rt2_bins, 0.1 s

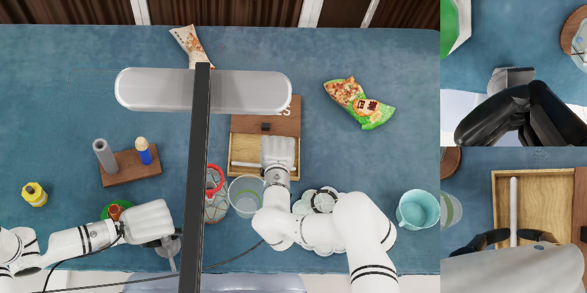R 498 -126 14, 2 26 -97, 100 -10 0, 9, tips 3 104 112, -12 115 144, -18 70 92, -34 75 80, -51 77 69. L 291 105 72, -19 -27 -95, 32 -92 20, 24, tips -2 98 117, 17 122 145, 20 69 88, 37 74 78, 53 77 69. Camera 7 -18 1209, 42 0 -91, 0 -100 0

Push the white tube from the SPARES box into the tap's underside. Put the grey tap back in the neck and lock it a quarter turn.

0 125 132 143 136 131 130 255 128 128 128 128 128 128 128 128 128 128 128 128 128 128 128 129 128 136 119 131 131 234 128 128 128 128 128 128 128 128 128 128 128 128 128 128 128
